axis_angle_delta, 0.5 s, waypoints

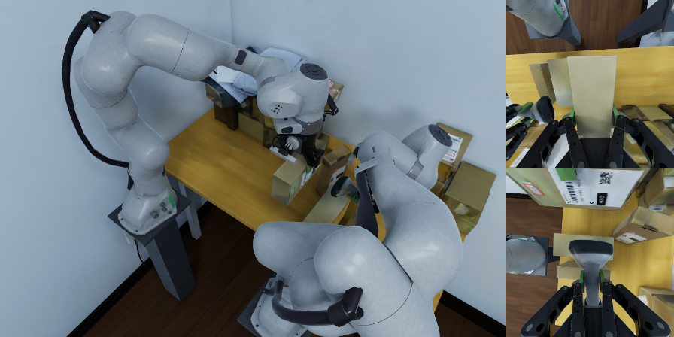R 310 -317 232, -4 37 -93, 99 11 0, 32. L 263 -125 284, 0 1 -100, 0 100 1, 67. Camera -408 -445 1113, 52 39 -76, 60 -80 0

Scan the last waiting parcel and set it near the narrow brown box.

right position: -0.2 -16.4 -6.9; rotation: -0.16 0.05 -0.99 32.3; gripper: 0.0
left position: 0.0 0.0 -8.6; rotation: -0.43 -0.48 0.76 0.4; gripper: 2.7
